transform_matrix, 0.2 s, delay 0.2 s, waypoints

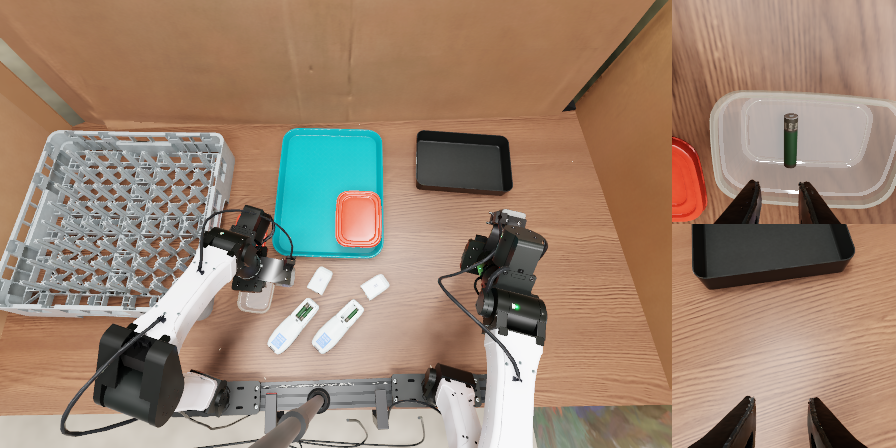R 286 -341 234, 68 -22 -70, -29 -96 2, 21. L 267 156 86, 2 0 -100, -99 12 -2, 19. Camera 54 -33 945, 37 0 -93, -4 -100 -1
right matrix: 0.674 -0.291 0.679 0.286 -0.192 -0.957 -0.219 -0.341 0.713 0.018 -0.701 0.234; gripper: 0.021
left matrix: -0.117 -0.993 0.021 0.267 -0.993 0.118 0.002 0.156 -0.004 -0.021 -1.000 0.086; gripper: 0.019

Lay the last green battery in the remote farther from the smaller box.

right matrix: 0.674 -0.293 0.678 0.285 -0.193 -0.956 -0.221 -0.341 0.713 0.018 -0.701 0.234; gripper: 0.022
left matrix: -0.104 -0.994 -0.015 0.262 -0.994 0.104 0.013 0.161 -0.011 0.016 -1.000 0.073; gripper: 0.020
